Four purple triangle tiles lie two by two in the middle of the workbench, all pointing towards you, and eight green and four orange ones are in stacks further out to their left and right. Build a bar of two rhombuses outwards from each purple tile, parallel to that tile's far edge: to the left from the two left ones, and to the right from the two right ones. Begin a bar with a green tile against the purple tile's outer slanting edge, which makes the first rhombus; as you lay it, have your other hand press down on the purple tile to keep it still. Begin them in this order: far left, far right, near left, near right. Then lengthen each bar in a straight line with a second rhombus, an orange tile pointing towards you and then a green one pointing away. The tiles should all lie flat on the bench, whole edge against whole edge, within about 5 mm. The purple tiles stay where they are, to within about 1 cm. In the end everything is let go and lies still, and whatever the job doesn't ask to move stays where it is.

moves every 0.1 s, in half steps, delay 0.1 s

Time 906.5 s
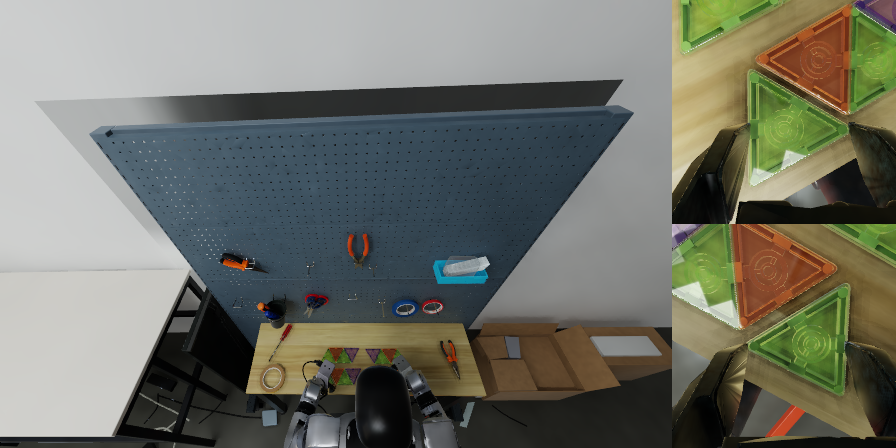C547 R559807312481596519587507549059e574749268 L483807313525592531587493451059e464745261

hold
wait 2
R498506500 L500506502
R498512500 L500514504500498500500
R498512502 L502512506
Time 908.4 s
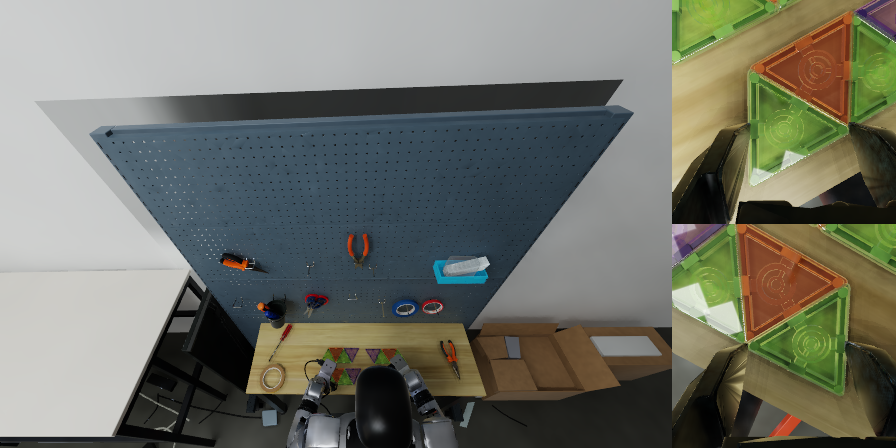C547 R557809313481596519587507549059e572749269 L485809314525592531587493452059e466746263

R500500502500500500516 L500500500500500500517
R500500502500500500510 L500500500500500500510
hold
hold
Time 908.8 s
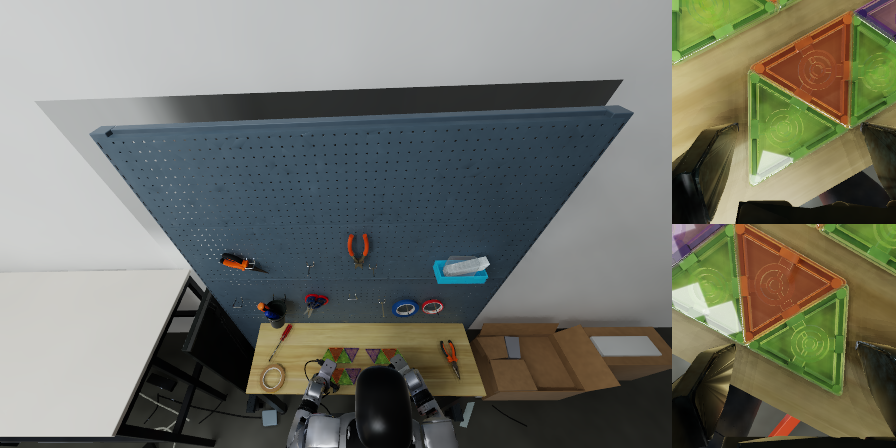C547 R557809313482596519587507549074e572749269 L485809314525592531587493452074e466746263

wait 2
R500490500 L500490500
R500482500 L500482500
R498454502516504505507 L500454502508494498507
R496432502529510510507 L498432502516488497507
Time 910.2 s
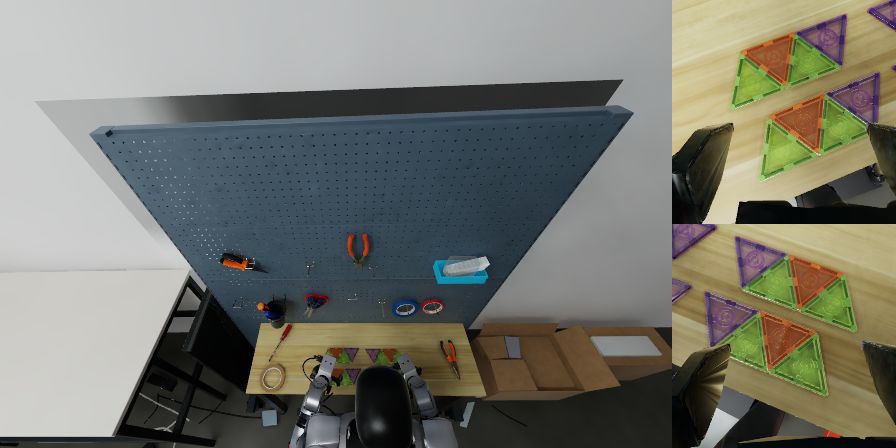C547 R554785317476580555592501538081e570750255 L487785319522581554593500462081e467745254

hold
R498500494 L502500498
hold
hold
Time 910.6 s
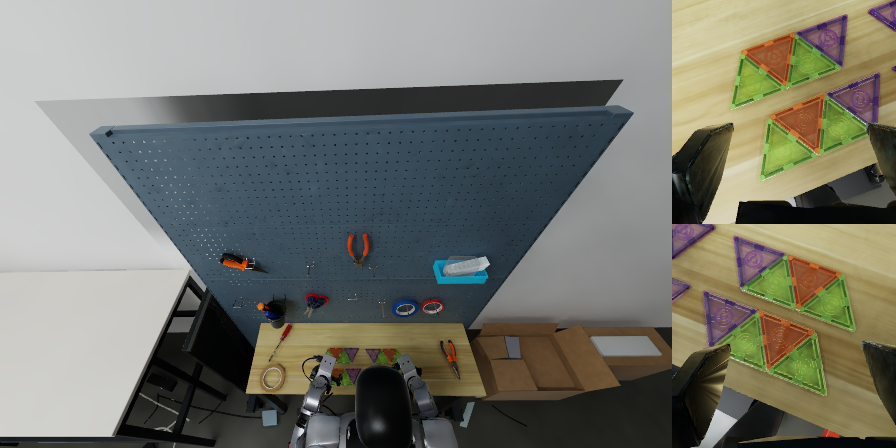C547 R554785317477580556593501538081e570750254 L487785319522581554593500463081e467745254

hold
hold
hold
hold
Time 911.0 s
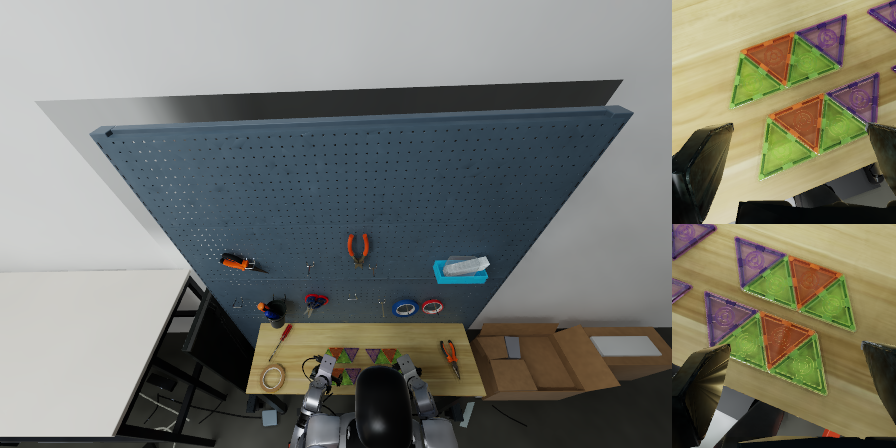C547 R554785317476580556592501538081e570750254 L487785318522581554593499463081e467745254

hold
hold
hold
hold
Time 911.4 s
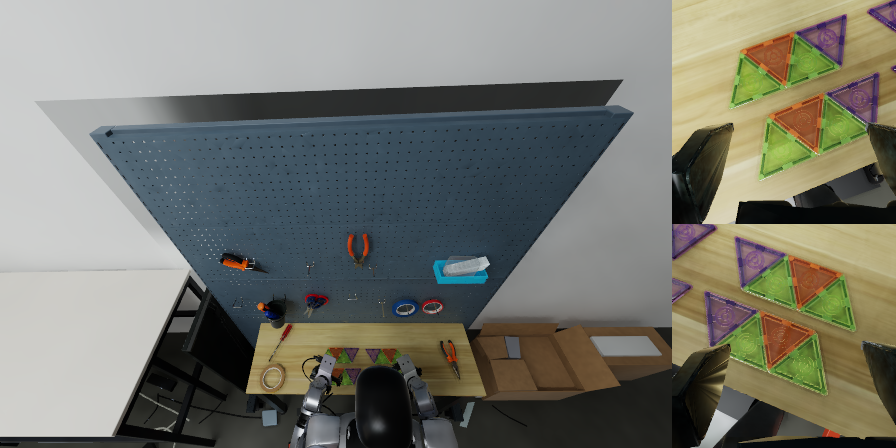C547 R554785317477580556592501538081e570750254 L487785318522581554593499463081e467745254

hold
hold
hold
hold
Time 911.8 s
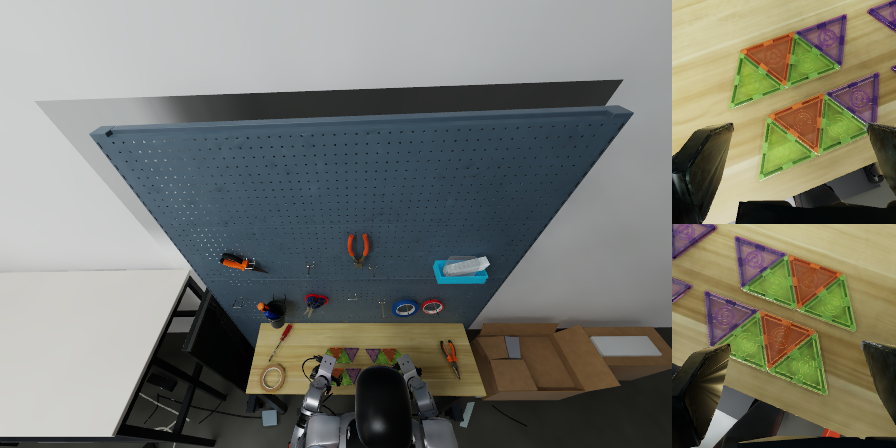C547 R554785317477580556593501538081e570750254 L487785318522581554593499463081e467745254

done
